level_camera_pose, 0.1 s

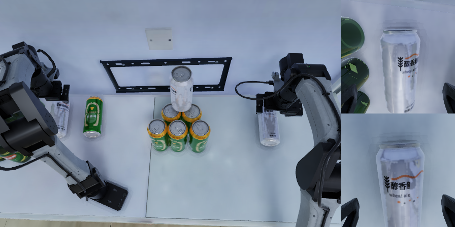R 333 701 368, 2 100 9, 99 -1 -13, 98. L -473 673 419, -20 98 4, 97 19 12, 98. Camera 787, -4 88 47, 100 5 0
R583675342502600509599499487098 L382668355480598504597519512098

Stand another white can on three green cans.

R584684342502600510599500487098 L382670352483598498598517511098
